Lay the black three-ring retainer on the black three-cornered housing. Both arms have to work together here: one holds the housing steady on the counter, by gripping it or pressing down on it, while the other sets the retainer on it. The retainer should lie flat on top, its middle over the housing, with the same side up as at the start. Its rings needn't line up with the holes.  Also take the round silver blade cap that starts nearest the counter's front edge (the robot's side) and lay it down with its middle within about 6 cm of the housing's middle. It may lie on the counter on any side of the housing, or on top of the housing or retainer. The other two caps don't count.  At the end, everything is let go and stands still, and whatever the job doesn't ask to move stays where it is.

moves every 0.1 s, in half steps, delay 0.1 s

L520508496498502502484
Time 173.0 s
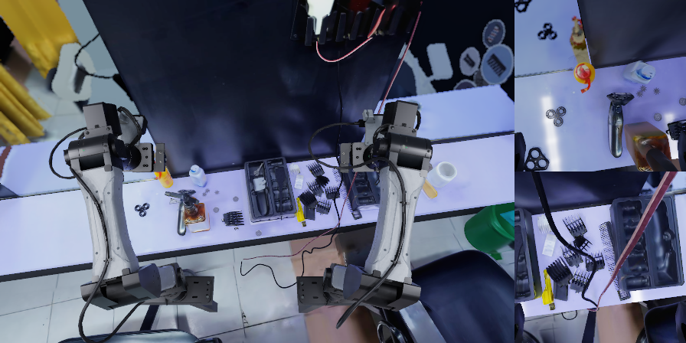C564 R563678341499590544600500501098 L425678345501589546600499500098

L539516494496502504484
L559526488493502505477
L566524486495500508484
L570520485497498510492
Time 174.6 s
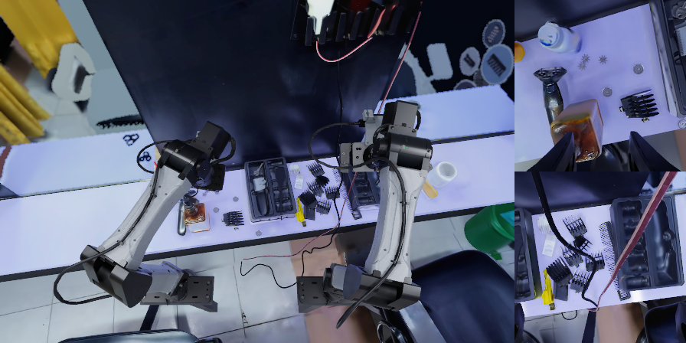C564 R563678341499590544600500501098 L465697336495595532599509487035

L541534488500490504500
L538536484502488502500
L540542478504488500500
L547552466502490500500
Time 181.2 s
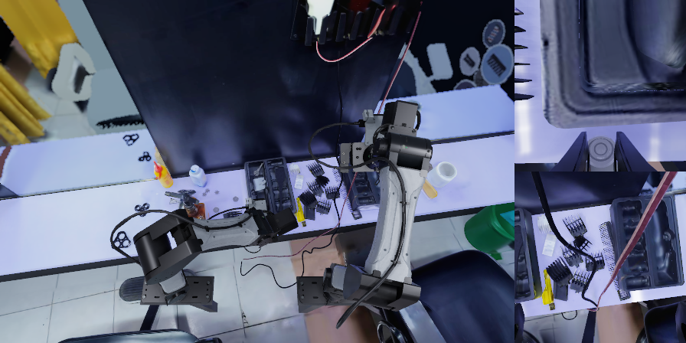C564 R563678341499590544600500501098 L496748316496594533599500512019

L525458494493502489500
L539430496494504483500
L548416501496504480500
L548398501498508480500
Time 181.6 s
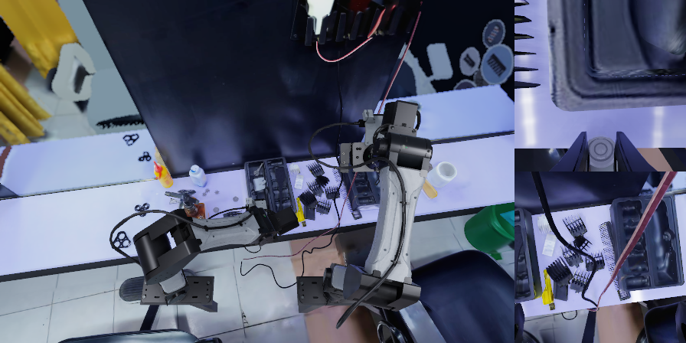C564 R563678341499590544600500501098 L497744315496596528599501512019

L537388496495514485500
L531382491493518487500
L532406497496516483500
L519408494495518485500
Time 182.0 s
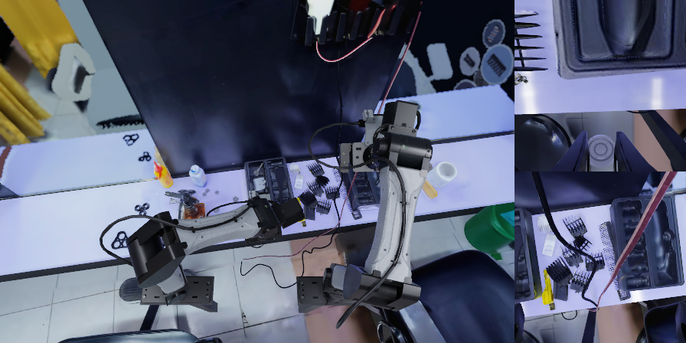C564 R563678341499590544600500501098 L500731313498597524600500508019

L495406487493522493500
L489392487491524493500
L503408494495520485500
L490414499498518484500
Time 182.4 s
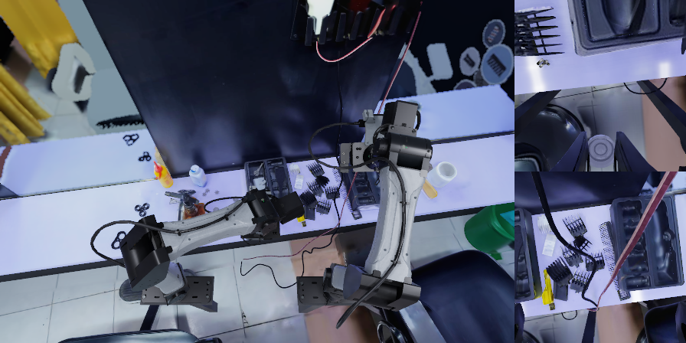C564 R563678341499590544600500501098 L497721310497598518600503498019

L468416497495518487500
L458404496493518487500
L478418500498516484500
L472426499500516484500
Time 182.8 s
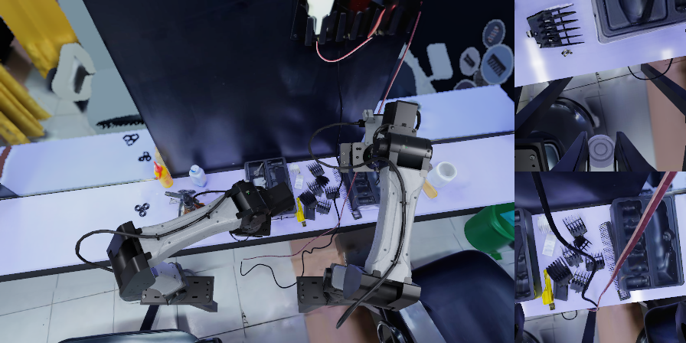C564 R563678341499590544600500501098 L490711309498599514600503492019

L454432498497518486500
L440424498498518484500
L462432500502516482500
L458440500504516482500
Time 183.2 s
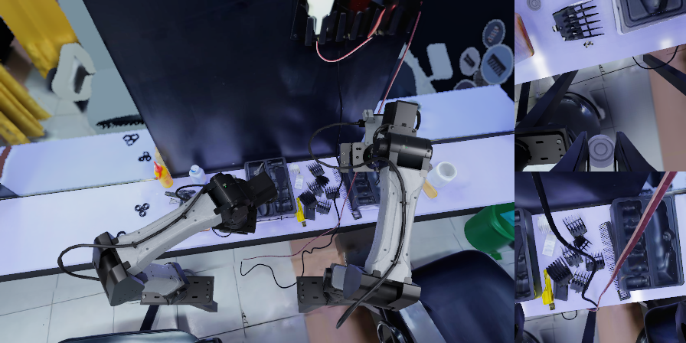C564 R563678341499590544600500501098 L481704308501599510599501487019

L444448501502516484500
L426446501504514484500
L448454497505516486500
L448464497505516488500
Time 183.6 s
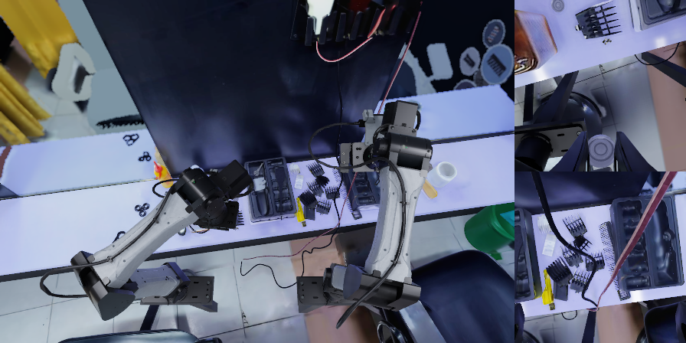C564 R563678341499590544600500501098 L470699308504599510599497485019

L436472500505514490500
L419474502509514489500
L440478496509516491500
L440490494507518495500
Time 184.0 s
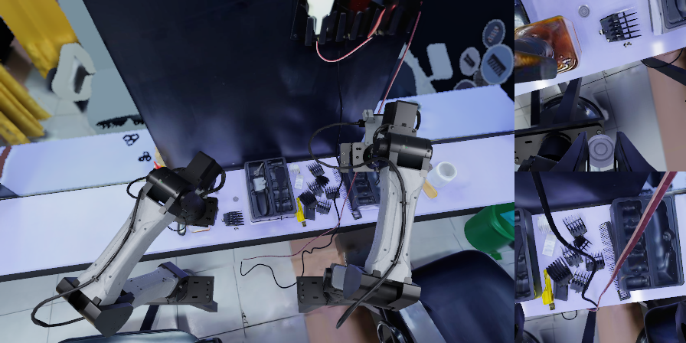C564 R563678341499590544600500501098 L458696310507599513599495485019

L434498498506516499500
L420500498508514501500
L444496493508516499500
L444500493508518501500
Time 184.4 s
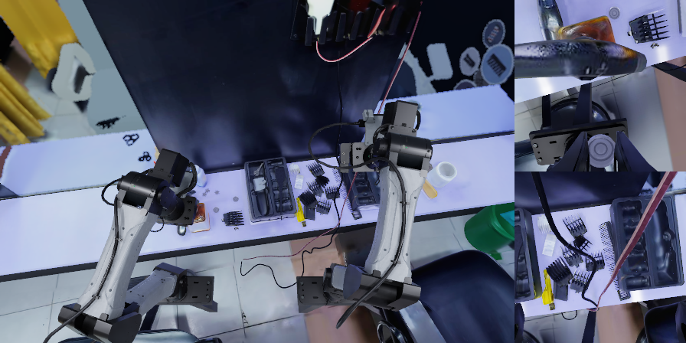C564 R563678341499590544600500501098 L446696311506599516599496486019

L438506494506516503500
L424510499506514505500
L448504499508518503500
L450508499508522503500
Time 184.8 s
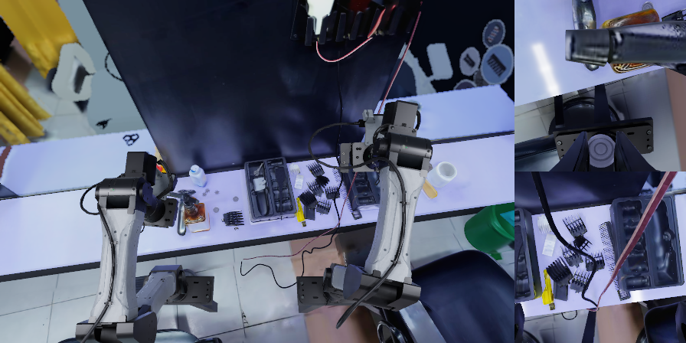C564 R563678341499590544600500501098 L434699311503599515599499487019

L442512500508522505500
L428516499507520507500
L452510499506520505500
L452514499504524502500
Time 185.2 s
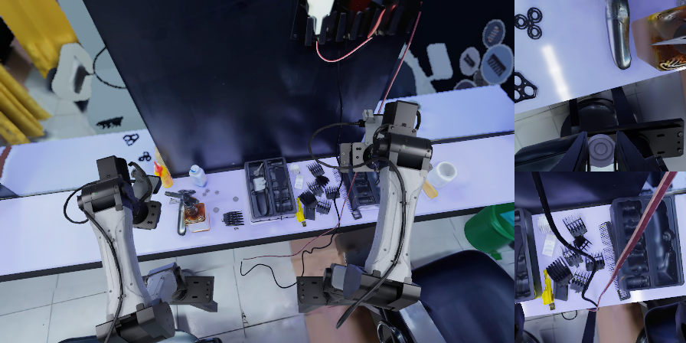C564 R563678341499590544600500501098 L423702311500599516599503484019

L444520499502522500500
L430526497502522502500
L454518498504524500500
L456522498504526500500
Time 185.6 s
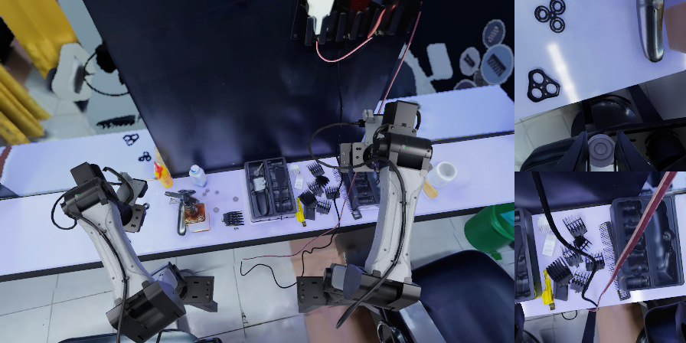C564 R563678341499590544600500501098 L412706311499599514598503480019

L450526497504528498500
L436536494504528496500
L458526496504526496500
R500500500500500500495 L462530496506528497500
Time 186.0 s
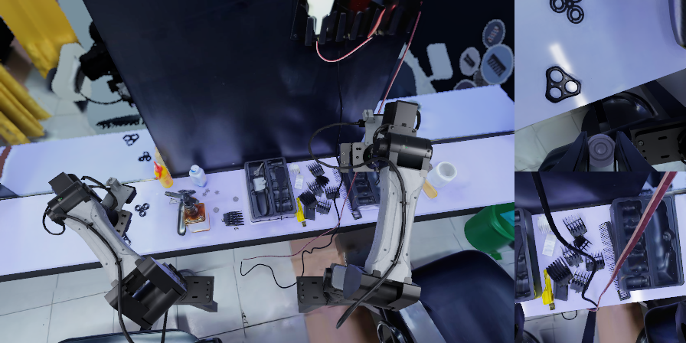C564 R563678341499590544600500501098 L402712309501599512596502473019

R500500500500500500495 L456534498508530497500
R500500500500500500494 L444546493507532495500
R500500500500500500494 L464534495507528495500
R500500500500500500494 L468538497511530495500
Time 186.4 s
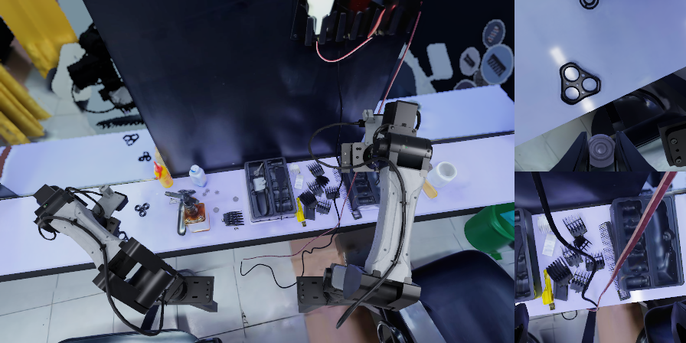C564 R563678341499590544600500501090 L393720308505599511593500463019

R500500500500500500494 L464544498513530495500
R500500500500500500494 L456558496511532493500
R500500500500500500494 L472540497509528493500
R500500500500500500494 L476542500513528493500
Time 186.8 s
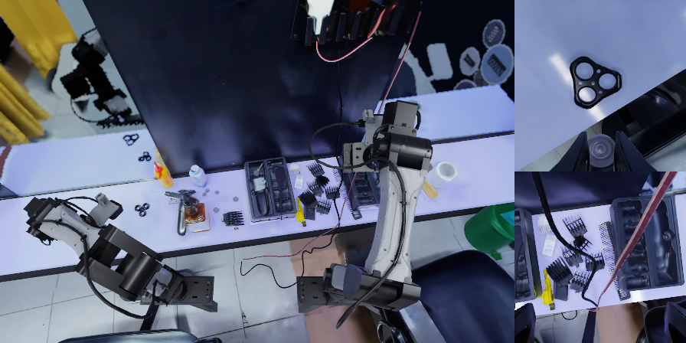C564 R563678341499590544600500501082 L386729306510599512588497453019

R500500500500500500494 L472550501515528495500
R500500500500500500494 L470560499515528493500
R500500500500500500494 L482546500513524493500
R500500500500500500494 L488534503513522495500
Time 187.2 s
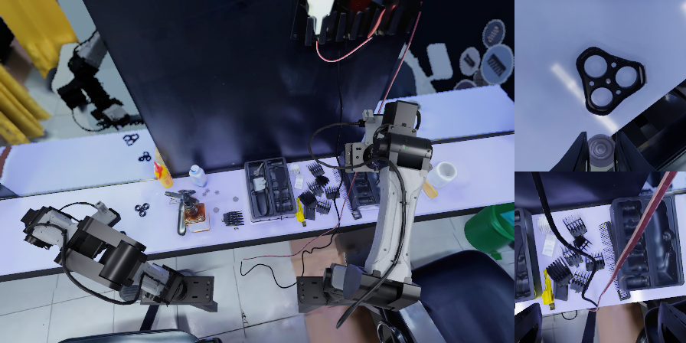C564 R563678341499590544600500501073 L381739306514598513582496443019

R500500500500500500494 L489528505512518497500
R500500500500500500494 L490528503512514497500
R500500500500500500494 L492524501510512497500
R500500500500500500494 L494518503510510497500
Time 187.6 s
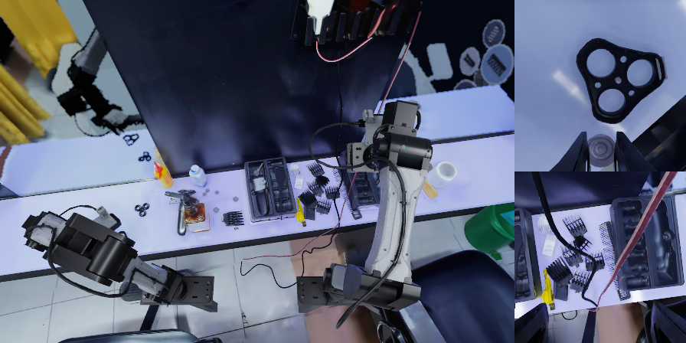C564 R563678341499590544600500501065 L379744306516598514578497438019

R500500500500500500494 L495510506510508497500
R500500500500500500494 L498508504510506497500
R500500500500500500494 L496508504510504499500
R500500500500500500494 L496512504510504499500
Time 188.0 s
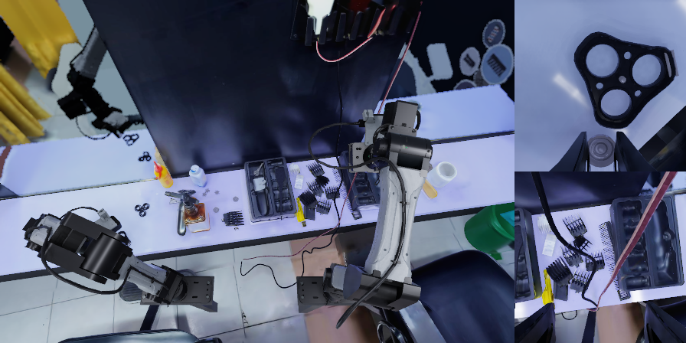C564 R563678341499590544600500501056 L378747305517597515576497435019

R500500500500500500494 L496512504510506499500
R500500500500500500494 L498510504510504497500
R500500500500500500494 L500502504508504497500
R500500500500500500494 L500502504508502499500
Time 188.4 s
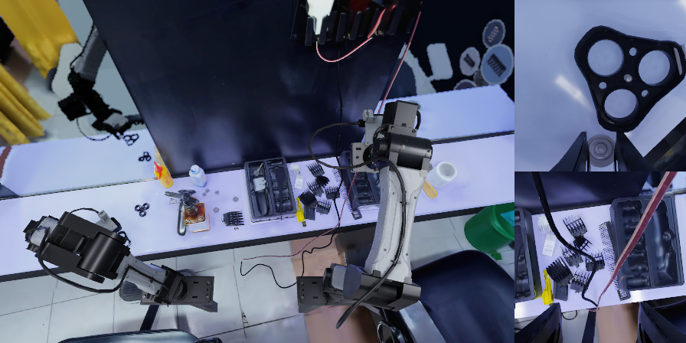C564 R563678341499590544600500501048 L378748305517597516575497434019

R500500500500500500494 L500502504506502499500
R500500500500500500494 L500502504506502499500
R500500500500500500494 L500502504506502499500
R500500500500500500494 L500502504506502499500
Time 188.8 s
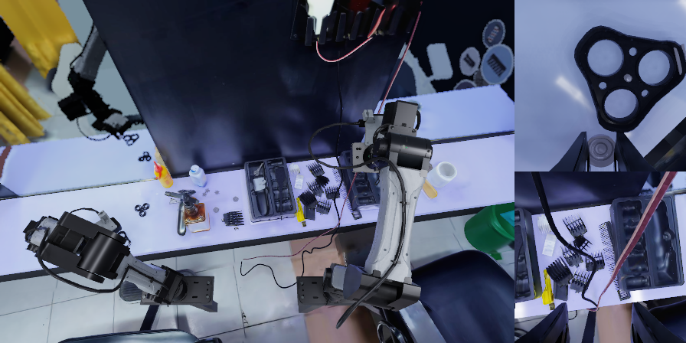C564 R563678341499590544600500501039 L378748305517597516575497434019

R500500500500500500494 L500502504506502499500
R500500500500500500494 L500502504506502499500
R500500500500500500494 L500502504506502499500
R500500500500500500494
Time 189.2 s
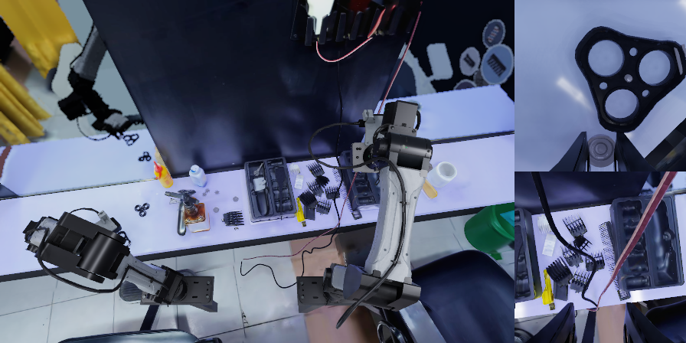C564 R563678341499590544600500501031 L378748306517597517575498434019

R500500500500500500494
R500500500500500500494
R500500500500500500494
R500500500500500500494
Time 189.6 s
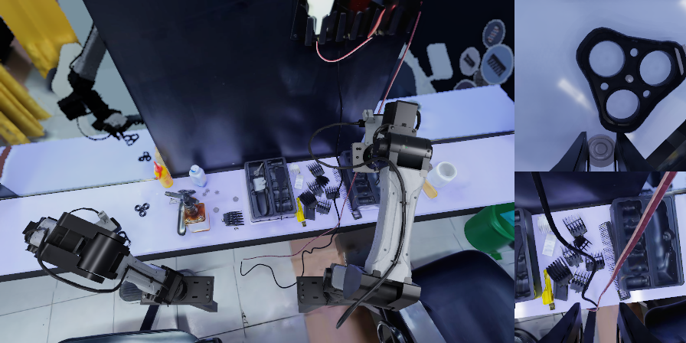C564 R563678341499590544600500501022 L378748306518597518575499433019

R500500500500500500494
R500500500500500500494
R500500500500500500494
R500500500500500500494
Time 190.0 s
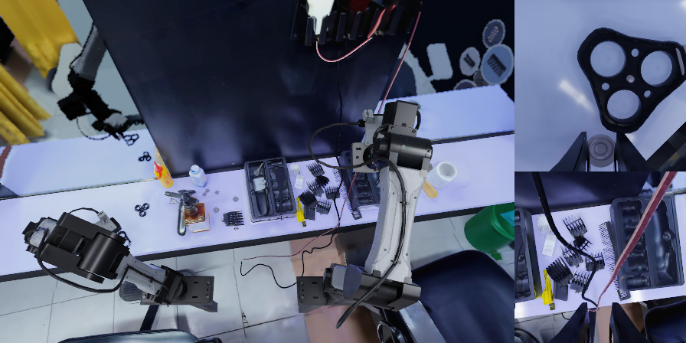C564 R563678341499590544600500501014 L378748306518597518575499433019

R500500500500500500495
R500500500500500500495
R500500500500500500495
hold
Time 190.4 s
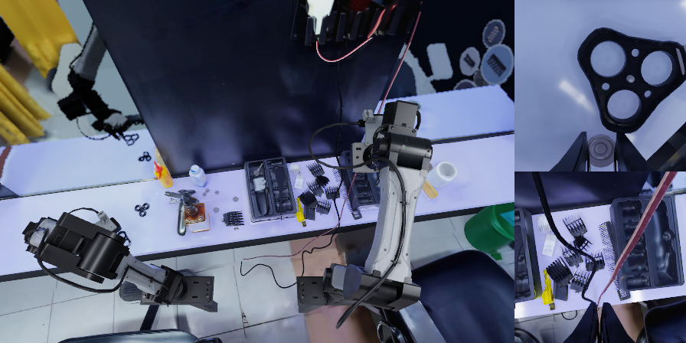C564 R563678341499590544600500501000 L378748306518597518575499433019

hold
hold
L500502500500500498514
L502502500500500498510
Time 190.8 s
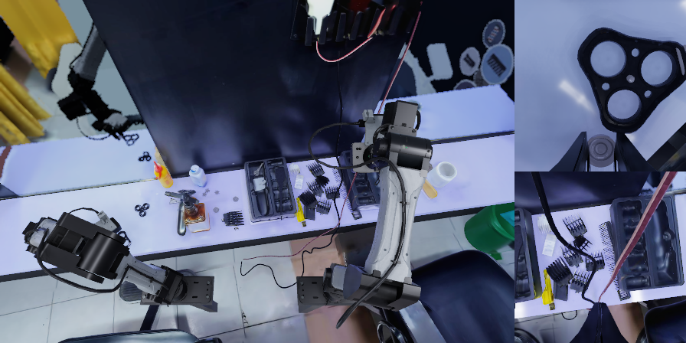C564 R563678341499590544600500501000 L378748306518597519575499433024

hold
L500500500
hold
hold
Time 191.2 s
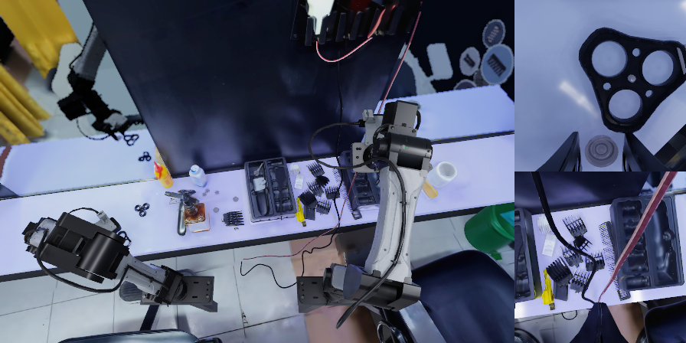C564 R563678341499590544600500501000 L378748306518597519574499433029

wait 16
L494484501501500506500
L486470501505500513500
L491446509507502509500
L498424516510502505500
L510422543512504503540
L511430569517504508540
L522442579518504506520
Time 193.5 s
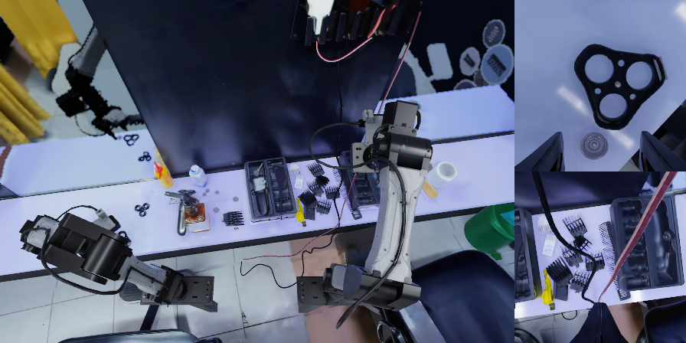C564 R563678341499590544600500501000 L381743310521596521572499431068

L532452582516502504500
L536460584516500504500
L538464586516498506500
L539474578516496504500
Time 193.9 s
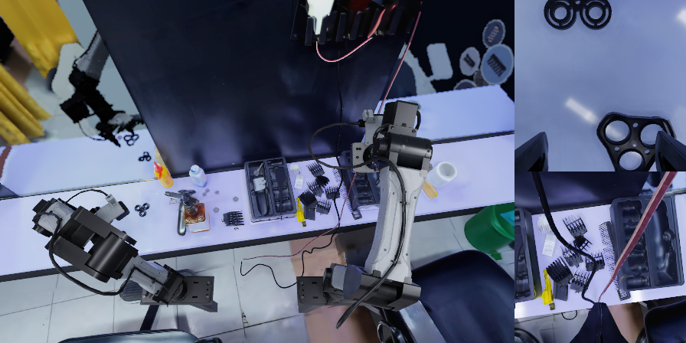C564 R563678341499590544600500501000 L387741322522594525569503427069

L540482566512494499500
L537486554511494495500
L532484545510496497500
L527486537508496497500
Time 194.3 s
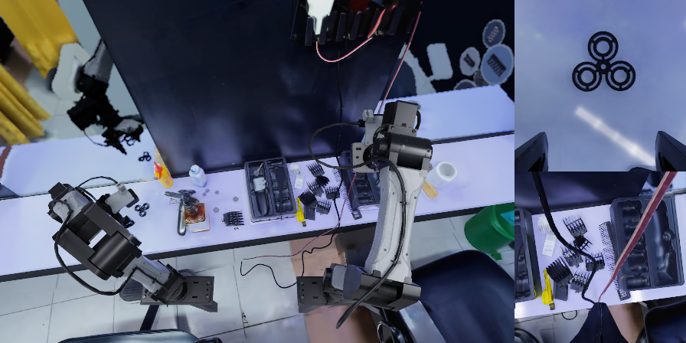C564 R563678341499590544600500501000 L392741331523593530568507427069

L523490528506496497500
L518492524506496497500
L516496520507496495500
L516498520507498495500
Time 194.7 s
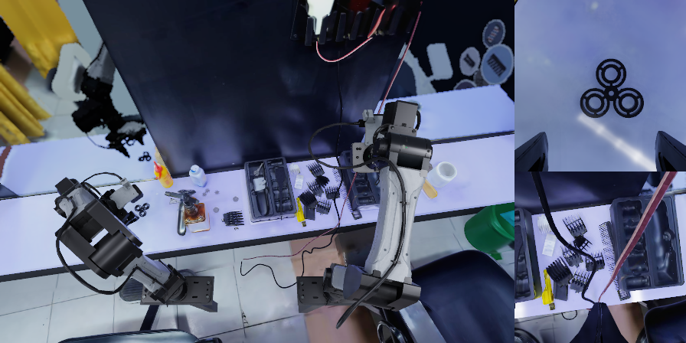C564 R563678341499590544600500501000 L394742335524592533568508428069

L518500520505498494500
L518500520505498494500
L517498516505498494500
L513494511
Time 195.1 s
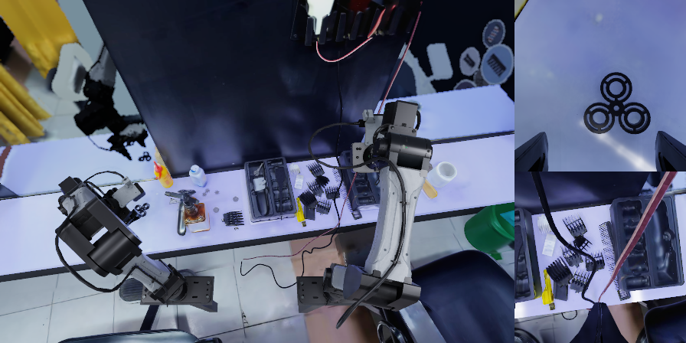C564 R563678341499590544600500501000 L395743337525590534568509428069

L511492509
L509490509
L509490507
L507490507
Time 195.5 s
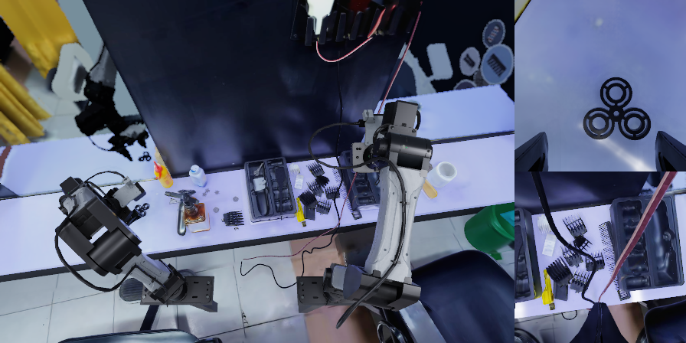C564 R563678341499590544600500501000 L396743337526590535569508428069

L507490507
L507490507
L507490507
L507490507
L506490505
L504490504
L502492502
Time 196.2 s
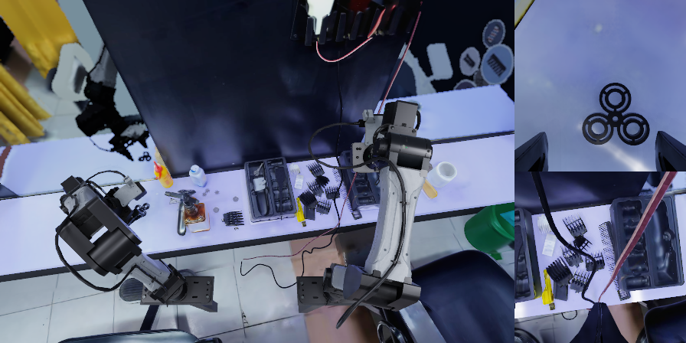C564 R563678341499590544600500501000 L397743338527590535569507428069

L500492502
L500492502
L500492502
L500492502
L500492502
L500492502
L500492502
L500492502
L498492502
L498492502
L498494502
L498494502
L498494502
L502504496498500498500
L507514493494502495500
L509518491492502495500
L509524489491502493500
L509530489491502491500
L509534487489500491500
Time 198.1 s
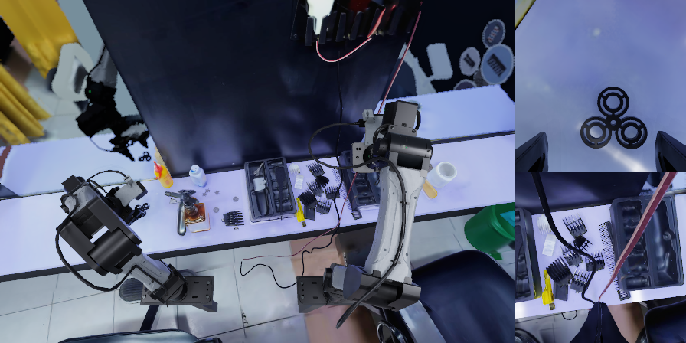C564 R563678341499590544600500501000 L398744338528590534569506428069

L509530489491500491500
L509528489491500493500
L509530487491500491500
L509528487491500493500
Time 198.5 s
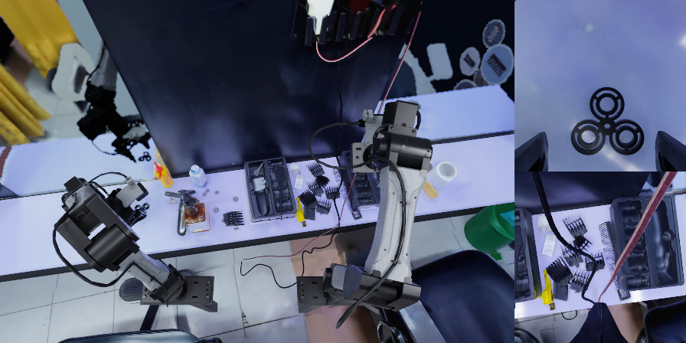C564 R563678341499590544600500501000 L398746337530590532569502428069

L507524489493500493500
L505518490494500495500
L505518490494502495500
L505518490494500495500
L505516492494500495500
L505516492494502495500
L505516492494500495500
L503516492494500495500
L503516492494502495500
L505516492494502495500
L503514492
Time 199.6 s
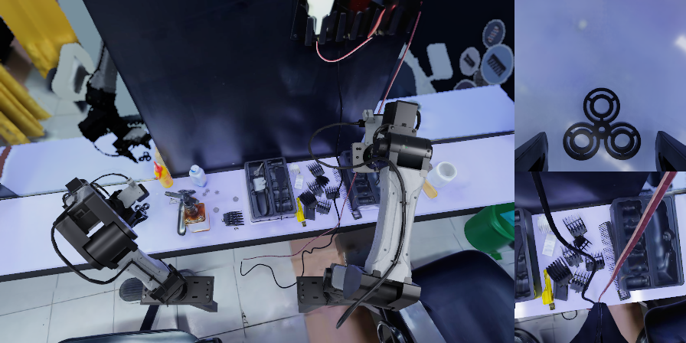C564 R563678341499590544600500501000 L399748336532590530569500428069

L503512494
L503512494
L503512494
L501512494
L503512494
L500510496
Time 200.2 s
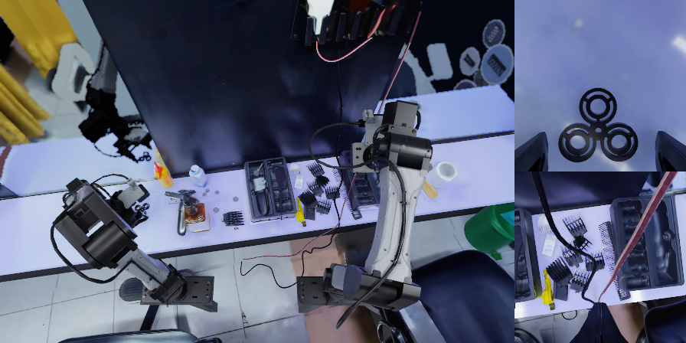C564 R563678341499590544600500501000 L399748336533590530569499428069

L498508496
L498508496
L498508498
L500508496
L498508496
L498508496
L500508496
L498508496
L498508496498500500495
L500508498498500500495
L500508496498500500492
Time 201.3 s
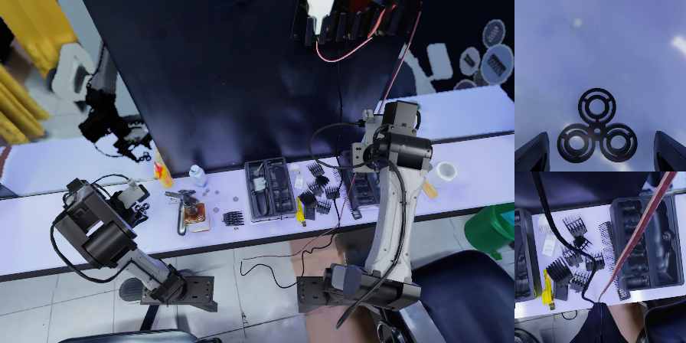C564 R563678341499590544600500501000 L399748336533590530569499428065

L500508496498500500492
L500508496498500500492
L501508494498500500492
L501508494496502498492
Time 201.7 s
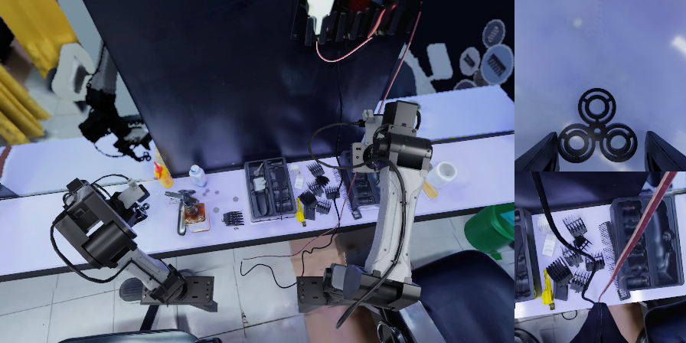C564 R563678341499590544600500501000 L399748336533590530569499428053

L503508494496502498492
L498508496498500500492
L498508496498500500492
L500508496498500500495
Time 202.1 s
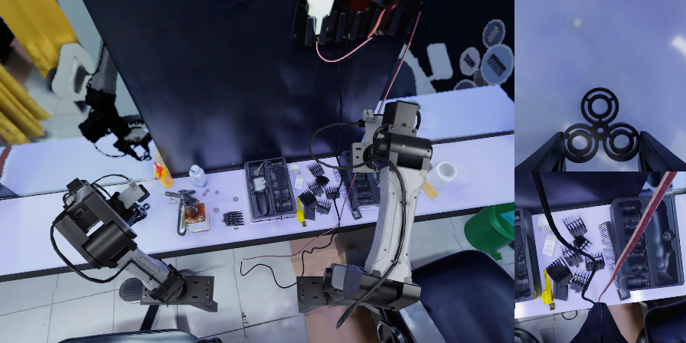C564 R563678341499590544600500501000 L399748336533590530569499428048

L500508496498500500495
R484500494500498502500 L492494501500498504506
R469502491497494506500 L485478505503496508500
R441504482495490510500 L477460506508492517500
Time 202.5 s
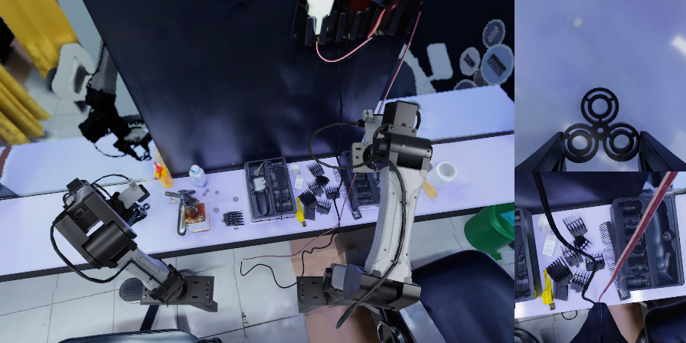C564 R562678341499590543600501502000 L399748336533590530569499428048

R420504472495488514500 L467440507516488524500
R418504472494490516500 L468438503518486526500
R419502468496492518500 L469454487514484523500
R415504468494490520500 L469472469512480523500
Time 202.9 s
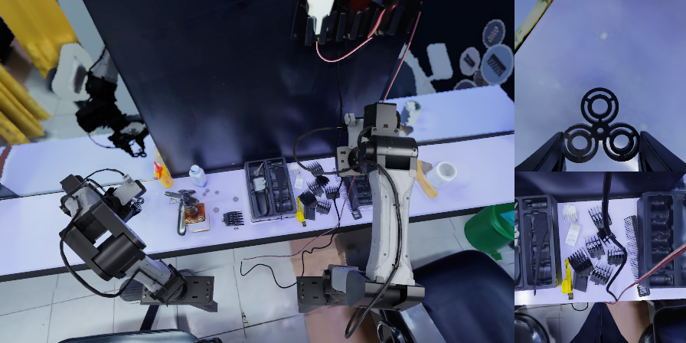C564 R550679338491591540599505511000 L396738338521589540571514431048

R409504463492490521500 L464478458512478523500
R434502471494494518500 L471484467506484517500
R435504470492496517500 L462492458499486508500
R427506467492494519500 L449502443494488501500
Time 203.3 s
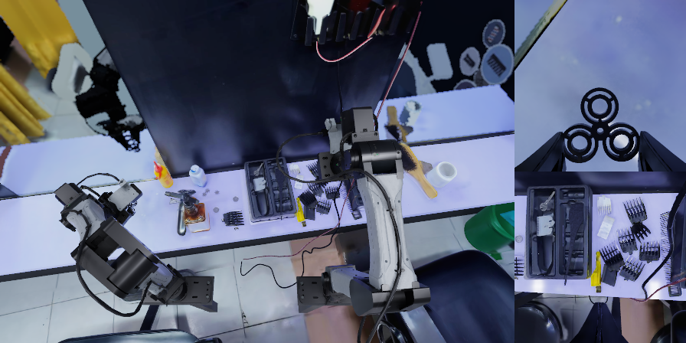C564 R538679335482591537598512517000 L392735333511588546576523439048

R411508461490490521500 L441504428492490499500
R437504470492494517500 L453500451
R438502472492496517500 L446498459498502504500
R431504469492494519500 L443498450498502500500
